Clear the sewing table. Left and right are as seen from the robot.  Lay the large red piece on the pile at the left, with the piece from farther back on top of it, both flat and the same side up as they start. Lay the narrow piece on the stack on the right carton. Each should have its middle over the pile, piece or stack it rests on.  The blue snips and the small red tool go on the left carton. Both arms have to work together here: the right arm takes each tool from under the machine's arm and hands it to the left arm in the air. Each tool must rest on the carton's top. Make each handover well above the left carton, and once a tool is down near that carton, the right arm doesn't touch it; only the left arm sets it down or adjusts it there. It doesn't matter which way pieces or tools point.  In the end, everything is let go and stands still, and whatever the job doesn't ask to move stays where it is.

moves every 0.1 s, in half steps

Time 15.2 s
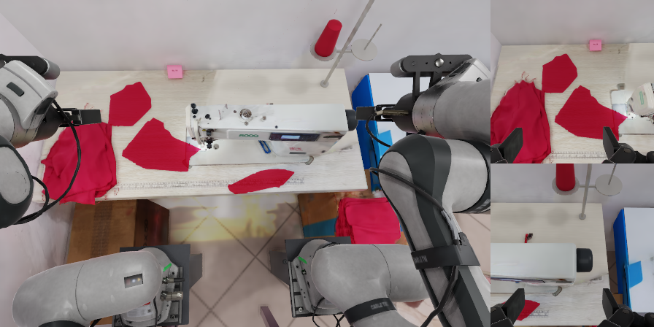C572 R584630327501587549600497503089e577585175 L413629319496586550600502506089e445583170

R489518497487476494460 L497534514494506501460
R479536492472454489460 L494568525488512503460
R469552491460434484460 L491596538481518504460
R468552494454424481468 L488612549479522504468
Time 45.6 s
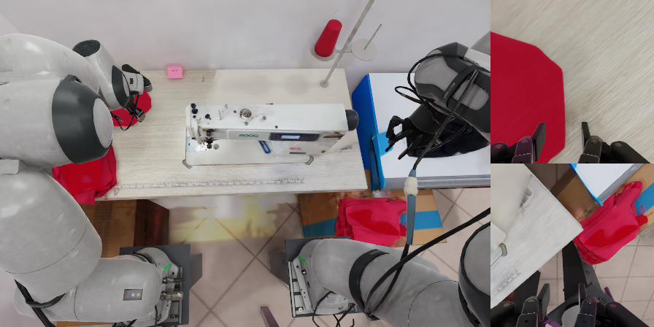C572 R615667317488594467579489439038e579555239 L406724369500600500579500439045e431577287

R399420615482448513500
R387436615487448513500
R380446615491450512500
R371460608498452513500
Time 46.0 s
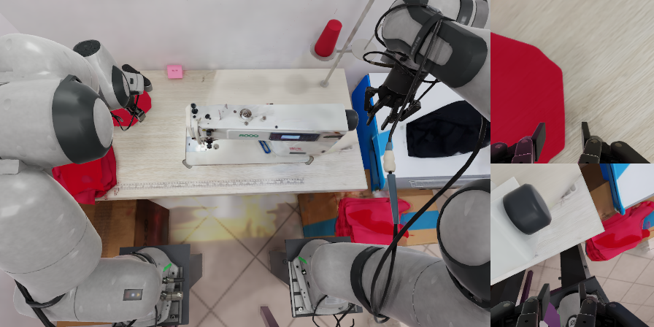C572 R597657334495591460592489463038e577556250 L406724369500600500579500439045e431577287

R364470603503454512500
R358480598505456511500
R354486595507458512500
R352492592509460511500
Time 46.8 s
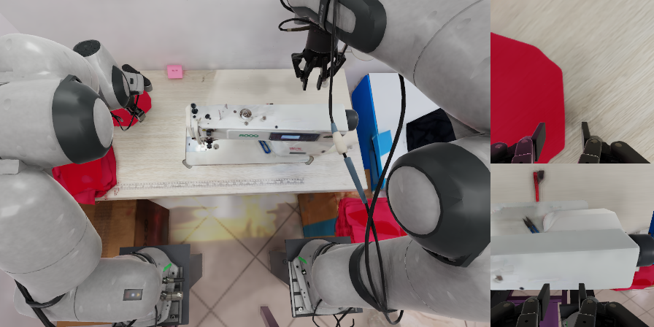C572 R551652359506594468600495504038e568561267 L406724369500600500579500439045e431577287

R347506611514460512500
R353528608512460509500
R358550605511460507500
R390596588504466500500
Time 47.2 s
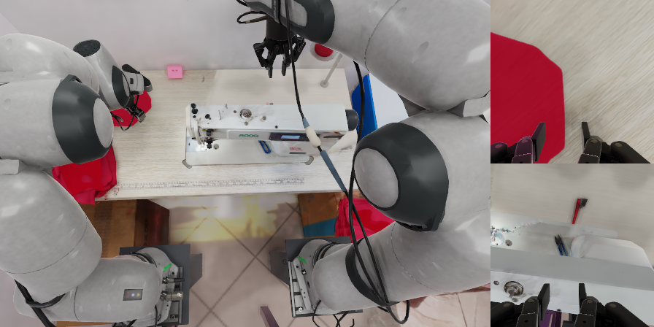C572 R528655370508596474597498522038e561567278 L406724369500600500579500439045e431577287

R417634571499470494500
R456666548494478490500
R482680532490484487500
R499682522490490487500
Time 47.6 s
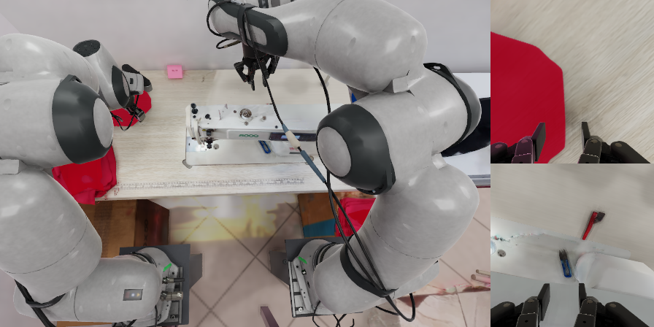C572 R520679373517594469594494533038e554577291 L405723369500600500579500439045e431577287

R505678516490492487500
R507668503485494483500
R509658492479496480500
R512630474467500476500
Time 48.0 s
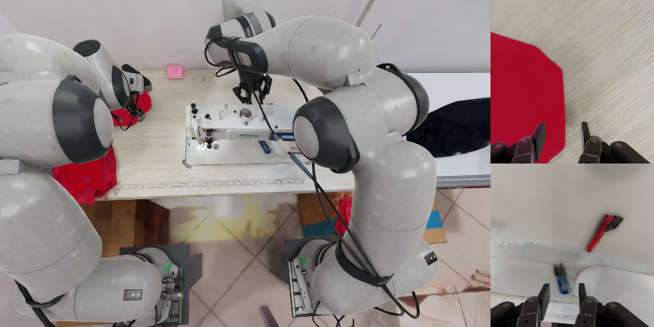C572 R520705370525588459592491537038e550591301 L406723369500600500579500439045e431577287

R518604456454504474500
R519578451448508473500
R520564453449508474500
R515554467461508482500
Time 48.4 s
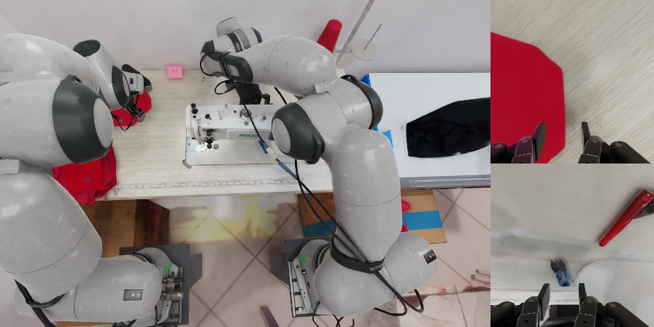C572 R524717359535570438591488539038e545609309 L406723369500600500579500439045e431577287

R510548478471508487500
R503530493484506493500
R498512504493506497500
R495498510
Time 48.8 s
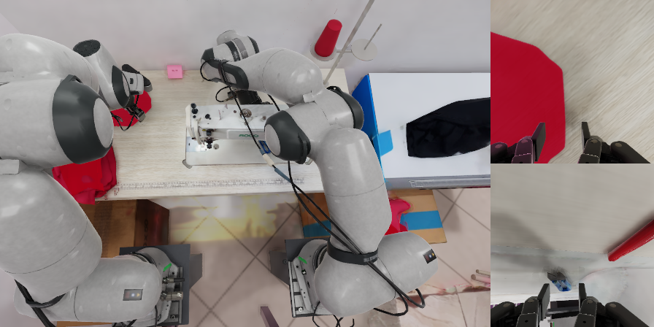C572 R526723356538562431591488539038e543622312 L406723369500600500579500439045e431577287

R493490511
R494490509
R496494505
R498500504
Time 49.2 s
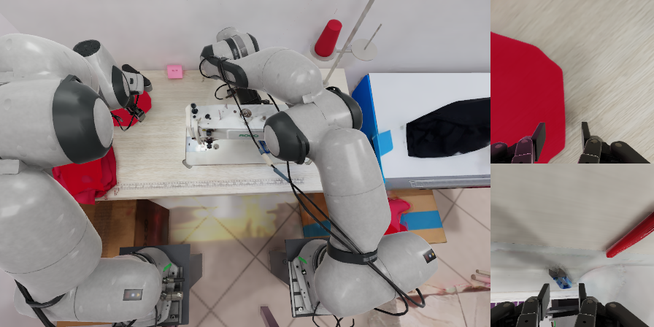C572 R525721357537562431592488538038e543622312 L406723369500600500579500439045e431577287

hold
R500504500
hold
hold
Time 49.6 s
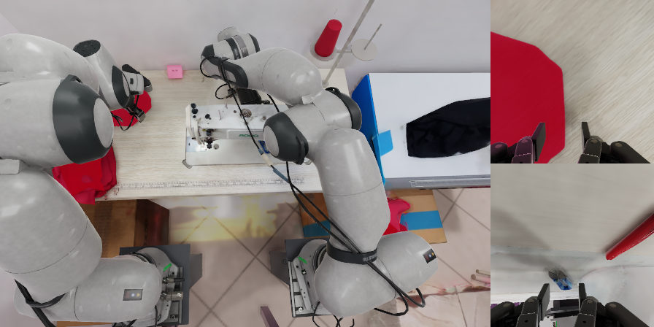C572 R525722357536562430592488537038e543623313 L406724369500600500579500439045e431577287

hold
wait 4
R501500495499498503506 L497504499
R500504488499494505506 L493510497
R501504486499494505505 L493512497
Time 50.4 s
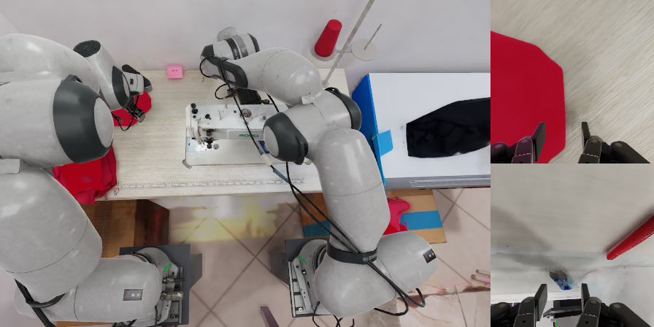C572 R525722357536562430592488537044e543623313 L405724368500600500579500439045e431577287

R502506480498492508500 L492514495
R503508477497490511500 L492514495
R502506480500490512500 L492512495
R501506478501488513500 L495510496
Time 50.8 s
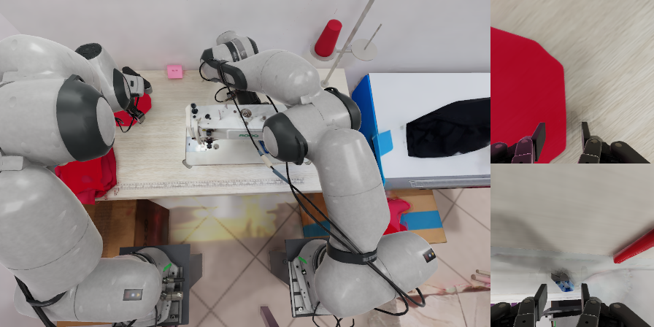C572 R525724355537561430591490539044e542622312 L404726368499600499579500439045e431578288

R500502477500488516500 L496510498
R500500477500488516500 L497508499
R502500476500488516500 L499508498
R503502475500486516500 L499510498
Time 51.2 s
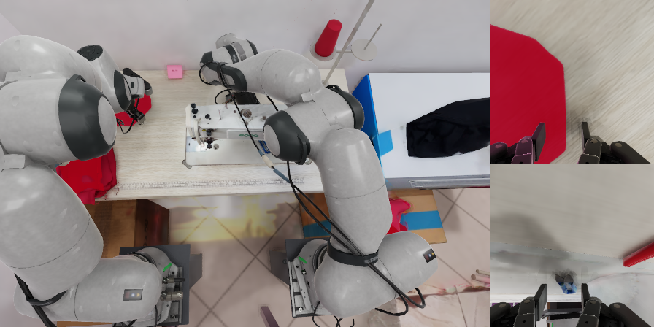C572 R524724353537562431590493542044e542619312 L404727368499600499579500439045e431579289

R504502476501488513500 L500508500
R506504475501488513500 L500506500
R506506475501488513500
R506504480501488513500
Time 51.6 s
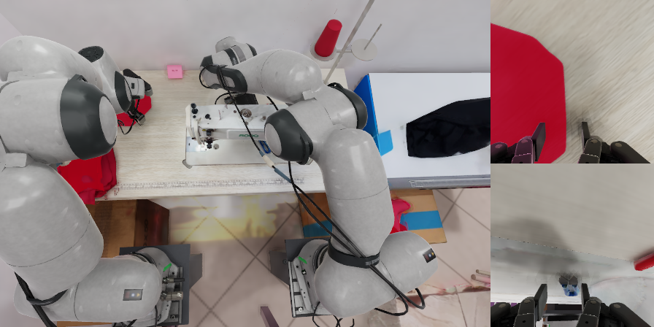C572 R524726351537563431589496545044e542617311 L404728367499600499579501439045e431579289

R507506484502490511500
R506508487502490511500
R507512489503492510500
R506516491503492510500
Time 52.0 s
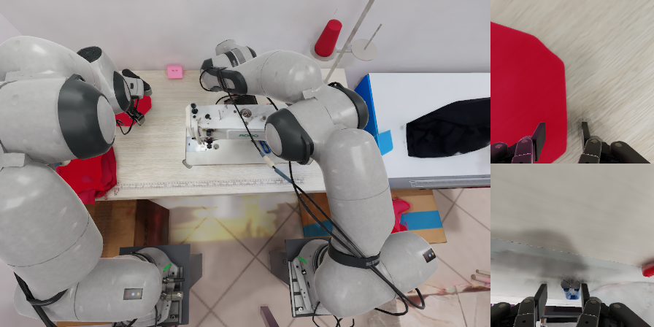C572 R524727349537563431589497546044e542616311 L404728368500600500579500439045e430579289

R506516491502492508500
R500500500500500500500 L500500500
hold
hold
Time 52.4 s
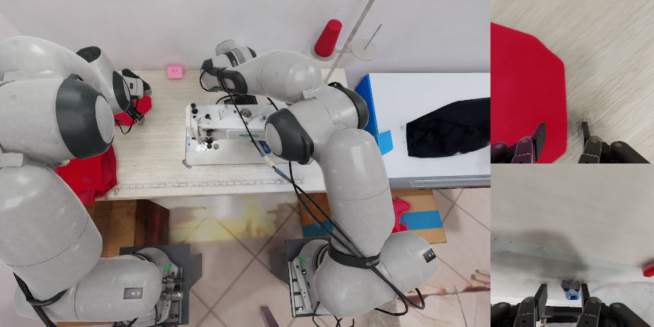C572 R524727349537563432589497545044e542616311 L404728368500600500579500439045e430579289

hold
R504500495500500500460 L500502500500500500460
R509500492500500500460 L500504500500498500460
R514500489500500500460 L502506499500498500460
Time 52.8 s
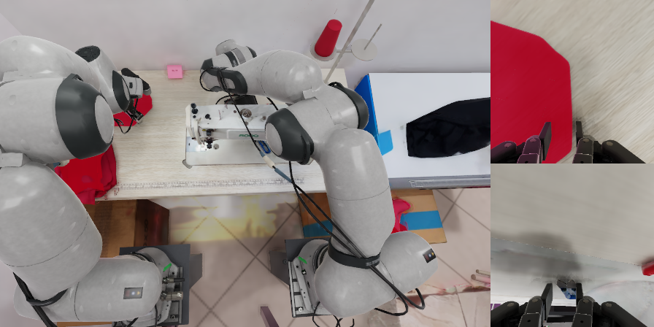C572 R524727349537563431589497545026e543616311 L403728369500600501579500439027e429579289

R514502489501498502469 L504508495498500501469
R512502488501498502479 L505508492498500501478
R510502489501498502486 L502510492498500501488
R508502490501498502486 L500508493498500501491
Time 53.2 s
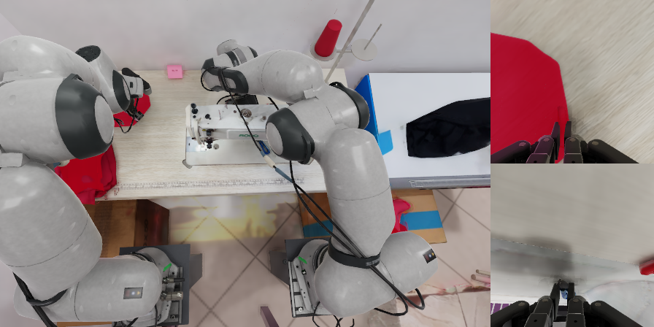C572 R525727349537562431589497545014e543616311 L404728369500600501579500439009e429579289

R508502490501498502486 L500508493498500501491
R508502490 L500508493498500501491
R508502490 L500508493
R506502491 L500508493
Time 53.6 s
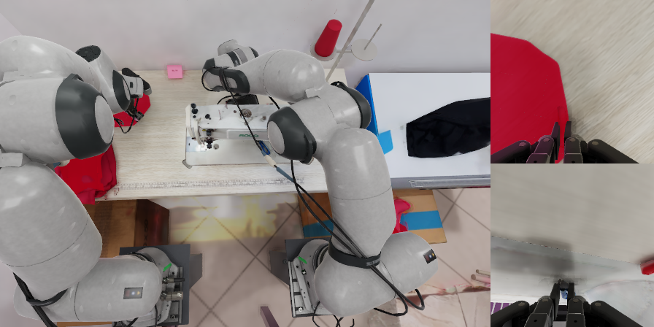C572 R525727348536562431590498544014e544615311 L404728369500600501579500439009e429580289

R506502494 L500508493
R504502495 L500508493
R503502498 L500508493
L500508493
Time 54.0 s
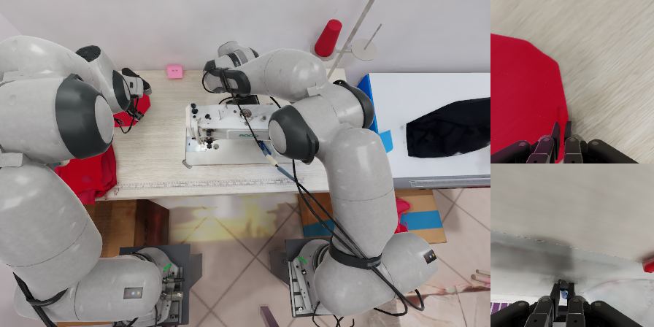C572 R526727348537563431589498545014e544613311 L404728369500600501579500439009e429580289

L500508493
L500508493
L500508493
L500508493
R485484521502498503490 L467468480498512501491
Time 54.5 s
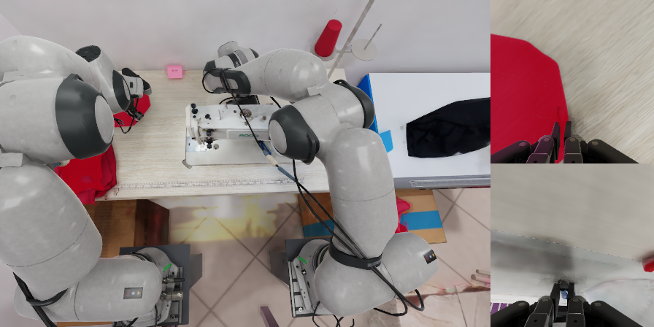C572 R526727348537563431589498545014e544613311 L404728369500600501579500438009e429579288

R470468539504494507490 L433428466498526501491
R457446568515494514490 L401390452498538501491
R448426592527492521490 L383354442498544501491
R450414607540494527490 L382332436498546501491
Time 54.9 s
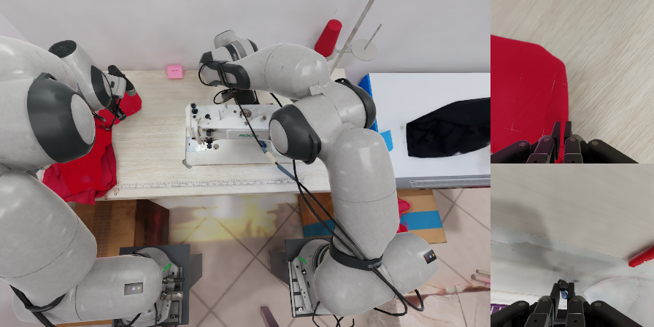C572 R520722357533572439589498546014e544610309 L390718366500600501567501426009e425575283

R456408613547494532490 L389326432498548501491
R463386597549498531490 L398344417497550499491
R471368576547502528490 L404364404496550500491
R476346542537508522490 L419414378497548502491
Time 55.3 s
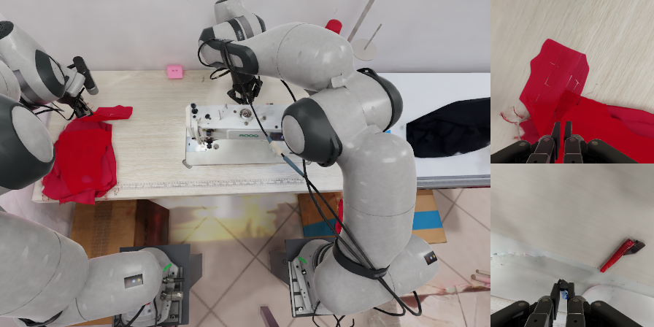C572 R514706375522590461589498546014e548596304 L373698357501600502548501412009e420566269

R478330513529512517490 L434454360497544502492
R475324494521516515490 L458500350497536502492
R473326486517520513490 L475528351497530502492
R473328486516522511490 L485544359499526503492
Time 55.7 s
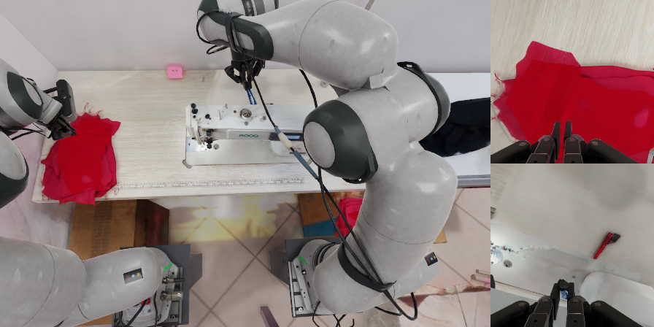C572 R510680378514596474592498540014e552580293 L365700337502600499532499405009e418562260

R473330486514522512490 L488550365502526503492
R474330483513522511490 L488548372502524503492
R474328483512520512490 L485546376502522503492
R480378479505516509490 L483538398502516503492
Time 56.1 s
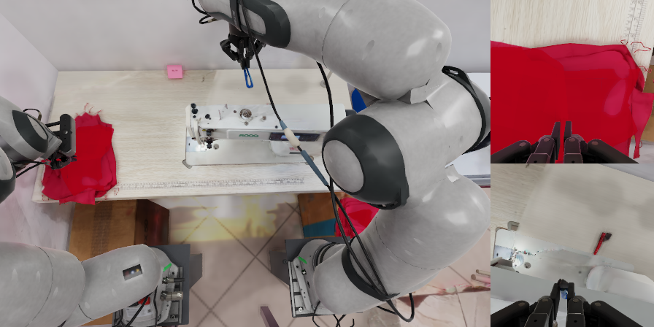C572 R507655379507599485595498531014e555572284 L362711318501600498522498402009e416561258

R486426481497510507490 L479530419504512502492
R490470483493506504490 L476526442504506502492
R489496486490504503490 L473526456
R488502488490502503490 L477518474
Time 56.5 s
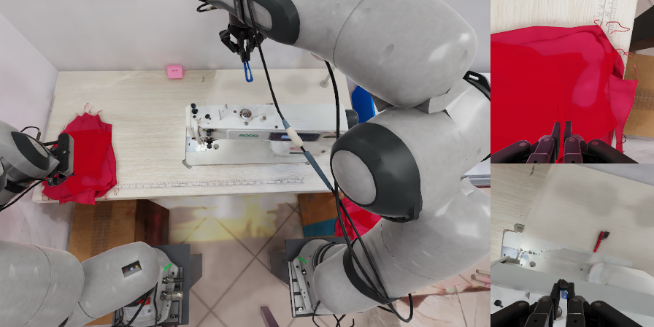C572 R507649378506599487596498528014e556569281 L360717308500600499518499402009e414562257

R488500488490502503490 L483508487
R491498494492502502490 L490500499
R493496500 L493494504
R494494506 L493492504
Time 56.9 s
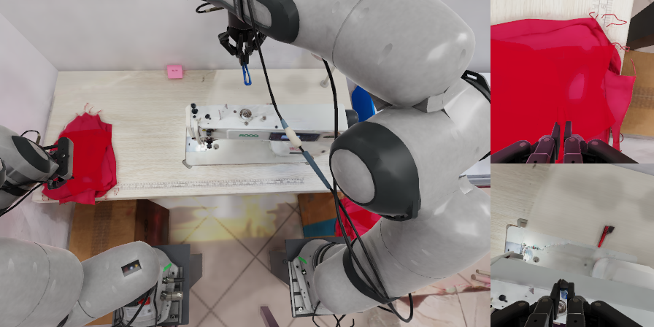C572 R506649376505598483596500528014e556569281 L359718307500600499518499402008e413562258

R495494508 L493492504
R498496508 L495492503
R499498505 L497492502
L498492501
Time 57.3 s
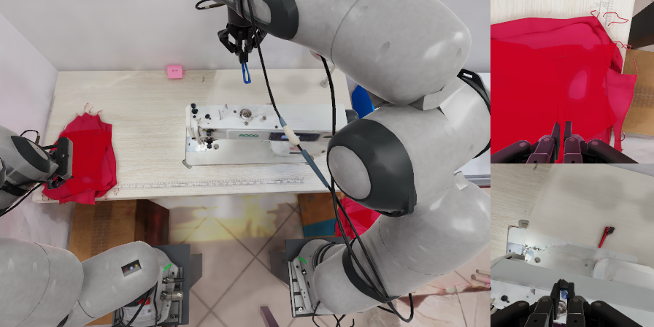C572 R506649377504598483596501527014e556570282 L358718307500600499518500402008e413562258

L498494501
L499494503
L501494502
L501496502
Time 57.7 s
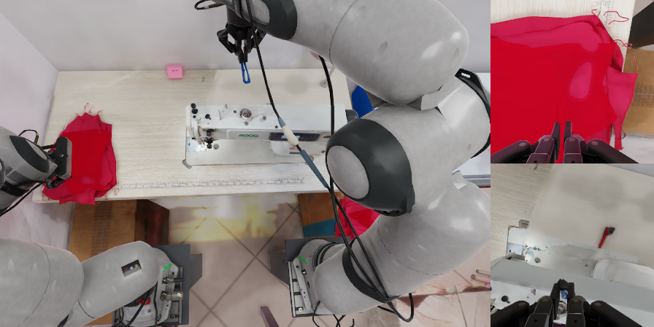C572 R505649377504598483596500528014e555570282 L358717307499600500518500402009e414562258

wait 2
L503500498
L503500498
L503500498
L503500498
L503500498
L503500498
L503500498
L503500498
hold
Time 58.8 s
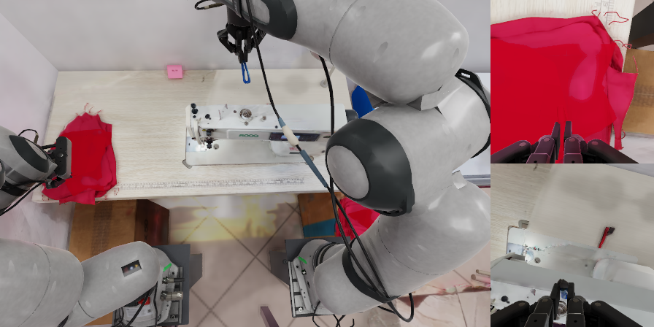C572 R505649377504598483596500527014e555570282 L358717307500600500518500402009e414562258

hold
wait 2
R457496468493518500490 L500500500500500500540
R412492436483536499490 L500500500500500500540
R372486412477550497490 L502450499500500500540
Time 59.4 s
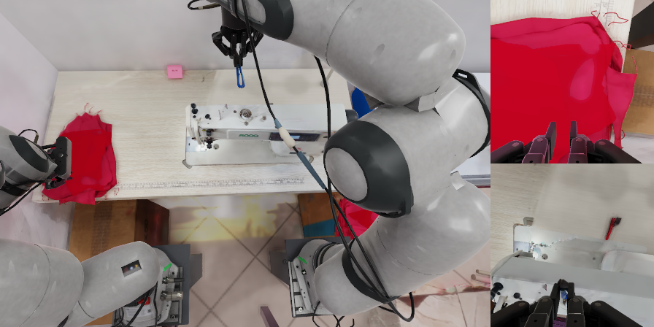C572 R499648371503598478599501517014e554571282 L358717307500600500518500402024e414562256

R350484406476556498490 L502398499500500500536
R344488408475558497490 L507368473496492498527
R347492413473560498490 L512354446493484497518
R352500414473558498490 L521378410490474495509
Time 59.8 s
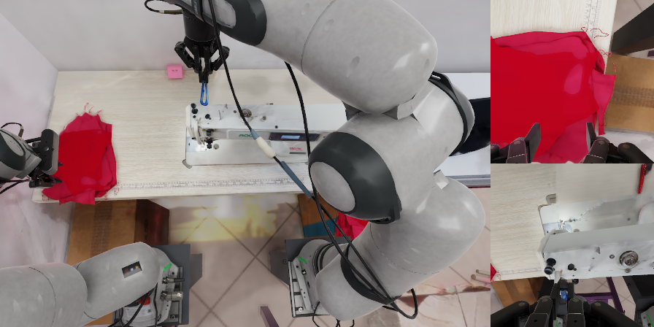C572 R476645355495594467599500487014e548572281 L359701304504600497521496402056e420557243

R354506413473558498490 L527410386486468492500
R358516408473554498490 L532438368483464491500
R359524406473552498490 L532454364481462493500
R358536404476550498490 L529460363480460494500
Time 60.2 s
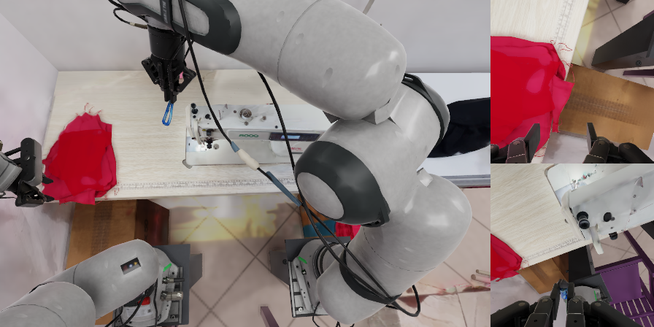C572 R456646339487589456592495462014e544573281 L365691286513599490536486408056e428556225

R361546402477548500490 L526460365478460495500
R368558398479544501490 L524458366478460495500
R373566395479542501490 L521456365479462496500
R378572391479538501490 L510468405484472500500
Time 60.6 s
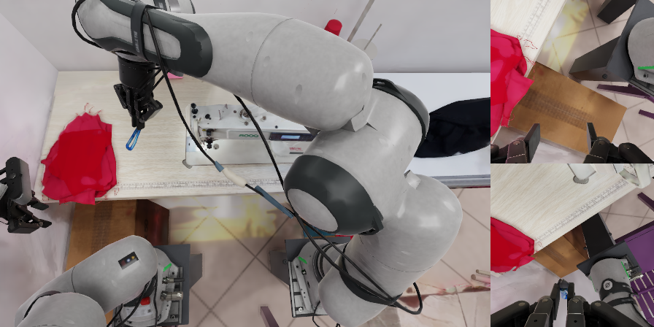C572 R435652322477583449583489445014e539574278 L371685267523596484550474417056e435557214

R382576389480536502490 L500482442490482506500
R384578390480536502490 L492492472494490509500
R385578392482536501490 L488500484492494510500
R385578392481536500490 L483502484491496508500
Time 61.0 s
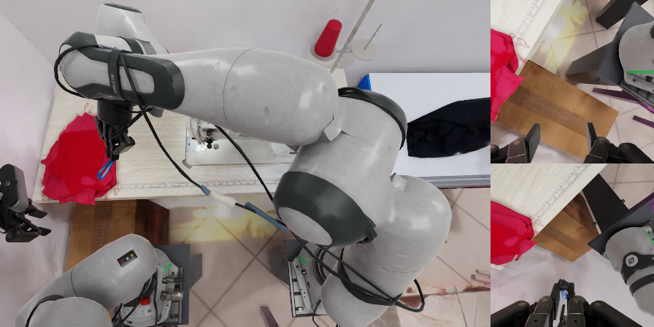C572 R418663304469577445573483434014e534576276 L373683263524596484553474420056e439558209

R385576392481536500490 L482502485491496508500
R384576393481534500490 L484500489492496507500
R384576393482534501490 L487500494496498505500
R383566400485530502490 L491500496
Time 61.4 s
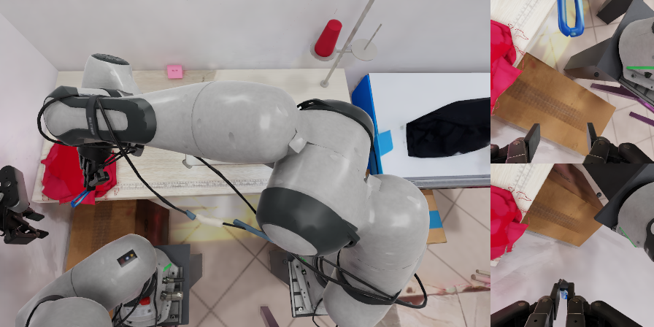C572 R401673285460572443562476426014e527579274 L371683262522596482555472421056e439558210

R382558405487526501490 L493500500
R390540422491518501490 L494502501
R392524437494512501490 L495502503
R404510462498510504490 L495502503
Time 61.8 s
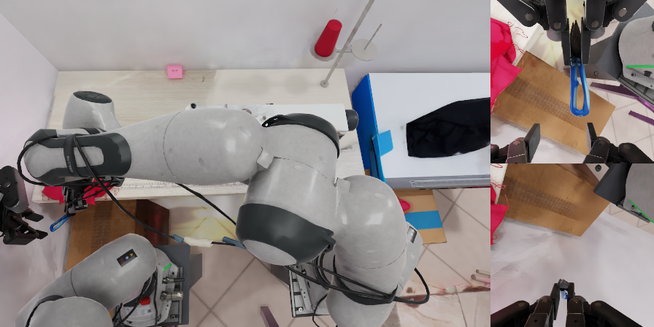C572 R387679271457570443557472423014e520585272 L371683261521596481555472422056e439558210

R419506479498508504490 L495502503
R442506497499506503490 L498502504
R459504506499506503490 L499502505
R472506512 L500502504
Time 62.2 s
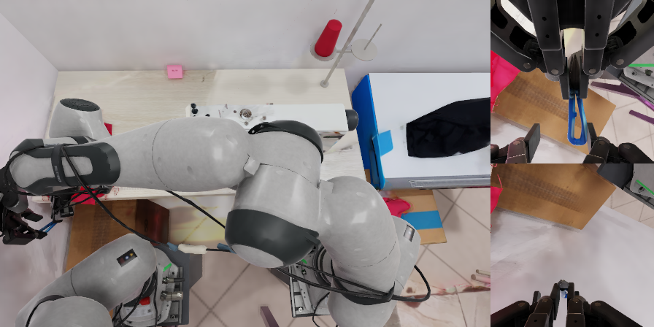C572 R381678267456569442556471423014e516588271 L370683261521596481556473421056e439558210

R479508512
R481508511
R483508510
R485508509
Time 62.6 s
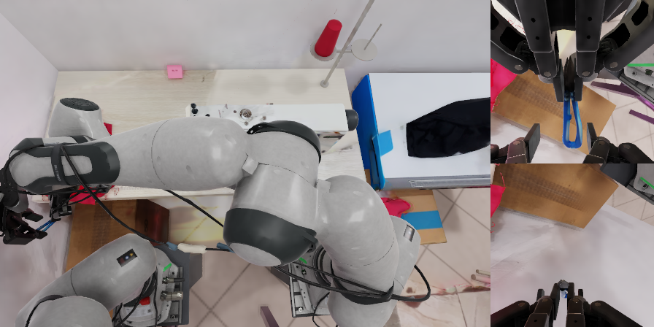C572 R380679268455569443555471422014e516589271 L370683261521596481555472421056e439558210

R490506506
R495504503
hold
hold
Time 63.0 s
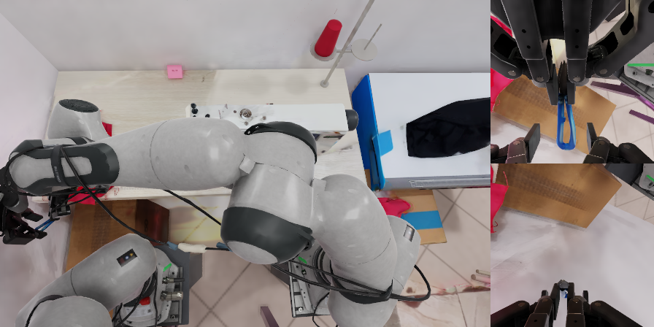C572 R378680269454569444555472421014e515590272 L370683261521596481556473421056e439558210

R503496501
R503498501
hold
hold
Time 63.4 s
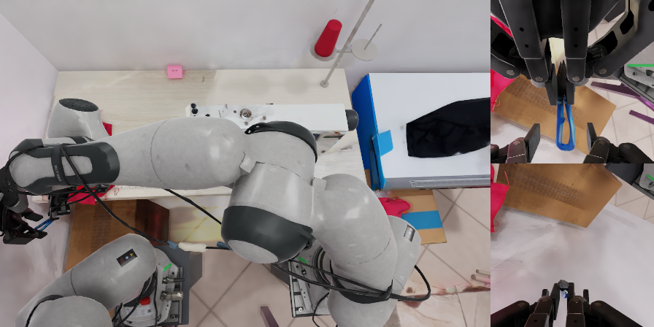C572 R378679269454569444555472421014e515590272 L370683262521596481556473422056e439558210

hold
hold
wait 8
L502496496500500500460
L504494495500500500460
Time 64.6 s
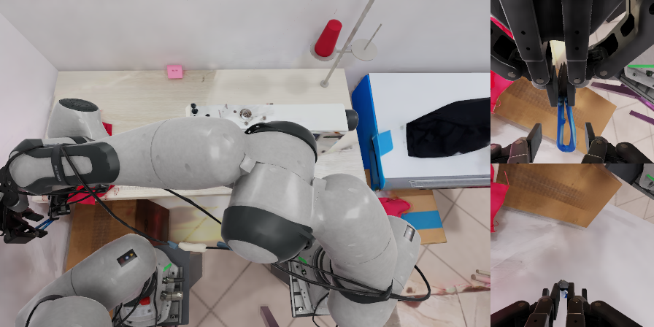C572 R378679269454569444555472421014e515590272 L370683262521596482555473421048e439558210

L504494495500500500460
L504494495500500500460
L504494495500500500467
R503498498 L502494496500500500476
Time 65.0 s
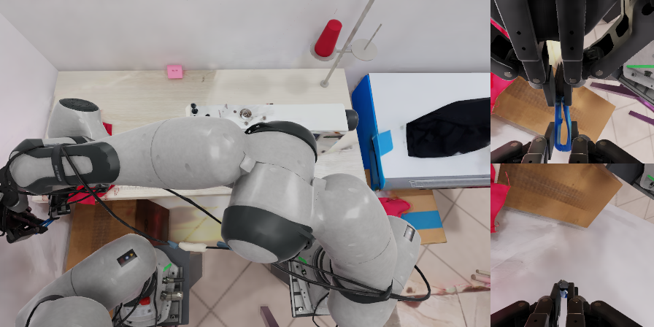C572 R378680269454569444555472421014e515590272 L371683262522596481555472421022e439558210

R503498498 L501496497500500500479
R503498498 L501496497500500500479
R503498498 L501496497500500500479
R503498498 L501496497
R504500495 L501496497
R504500495 L501498497
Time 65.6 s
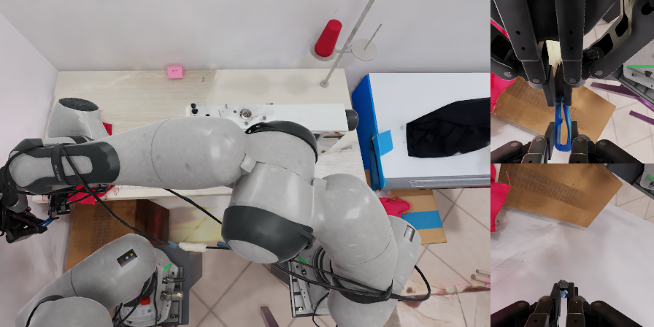C572 R378679269454569444555472421014e515590272 L371683262521596482555473421022e439558210

R504502495
R504502495
R503502498
R503502498
R503502498
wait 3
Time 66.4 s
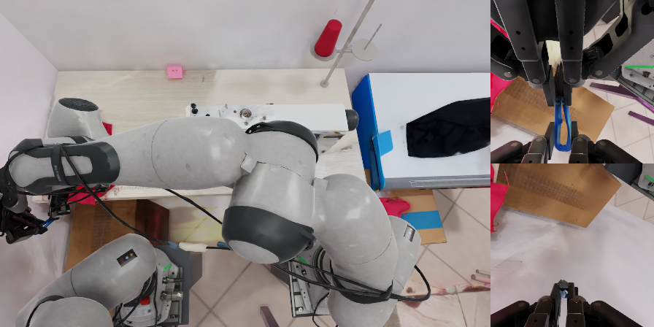C572 R379679269454569444555472421014e515590272 L371682261522596481555472422021e439558210

R502502499500500500538
R500502500500500500538
R500502500500500500537
R496496505501500502528
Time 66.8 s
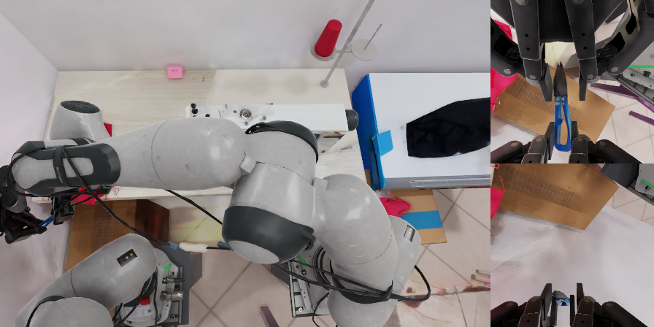C572 R380681268456569443555471422037e515590272 L371682261522596482555473421021e439558209

R491488508502500503519
R491488508502500503510 L502504499
R491490508 L502504499
R491492508 L502504499
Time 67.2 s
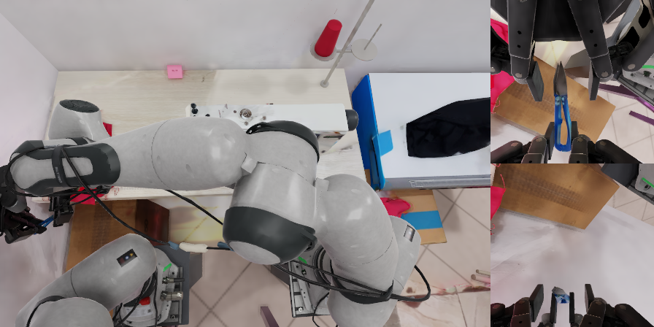C572 R380680268455569443555472421052e515590272 L371682262522596482555473421021e439558209

R492496507 L502504499
R494500506 L502504499
R496504505 L502504499
R497504502 L502504499
R497504502 L502504499
R530486526
